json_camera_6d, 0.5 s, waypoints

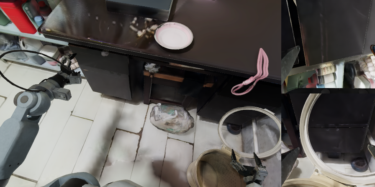R 509 285 771, 16 -70 69, 99 14 -9, 101. L -310 -153 771, 23 -64 73, -9 74 67, 101. Camera 1195, 0 -48 -88
{"right": {"position": [0.509, 0.285, 0.771], "rotation": [0.033, -0.699, -0.714, 0.987, 0.136, -0.088], "gripper": 0.101}, "left": {"position": [-0.310, -0.153, 0.771], "rotation": [0.969, 0.221, -0.112, -0.090, 0.738, 0.669], "gripper": 0.101}}

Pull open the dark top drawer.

{"right": {"position": [0.509, 0.285, 0.771], "rotation": [0.033, -0.699, -0.714, 0.987, 0.136, -0.088], "gripper": 0.101}, "left": {"position": [-0.297, -0.198, 0.796], "rotation": [0.970, 0.212, -0.119, -0.088, 0.762, 0.641], "gripper": 0.101}}
